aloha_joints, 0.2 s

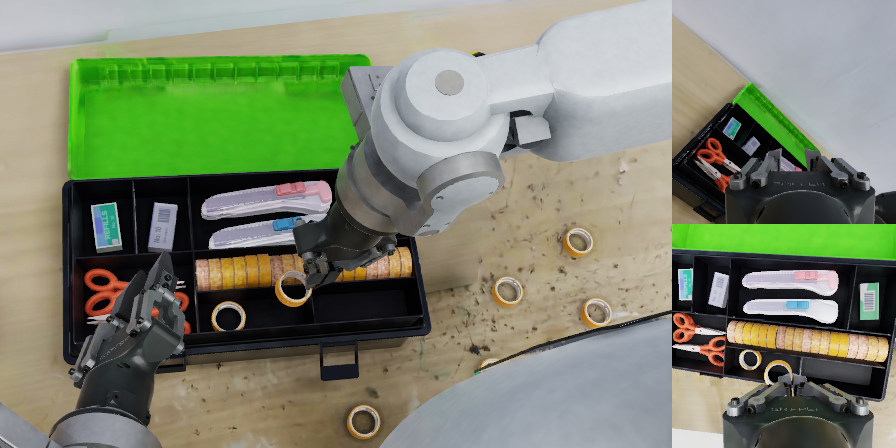R joints 0 62 -71 113 152 -1 70, 291 18 150, 0 17 -99, -3 -99 -17, 3. L joints 128 -91 -43 -139 -53 31 5, 295 169 251, 83 -31 -47, 13 -70 70, 29. Camera 26 194 932, 37 -25 -90, -26 -95 16
[2.235, -1.588, -0.753, -2.428, -0.920, 0.548, 0.086, 0.28, -0.004, 1.087, -1.233, 1.970, 2.653, -0.017, 1.222, 0.03]

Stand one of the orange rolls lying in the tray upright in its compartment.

[2.205, -1.598, -0.563, -2.435, -1.019, 0.573, -0.108, 0.28, -0.043, 0.781, -1.225, 2.065, 2.557, -0.240, 0.902, 0.00]
